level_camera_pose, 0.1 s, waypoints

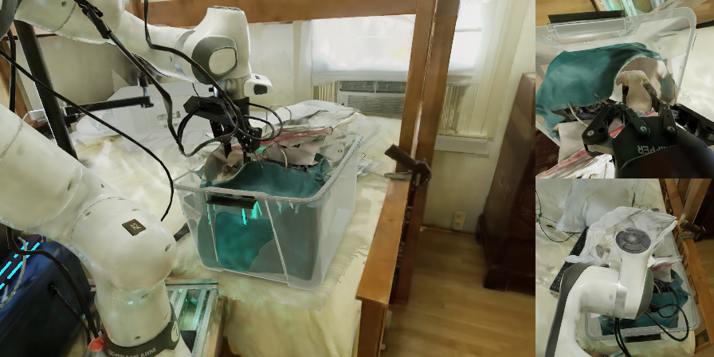R -97 339 791, -3 99 14, -84 -10 53, 52. Camera 657, -3 46 89, 100 6 0
R476585448497599514416490553052

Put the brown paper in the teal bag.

R475588450496599515414489550013
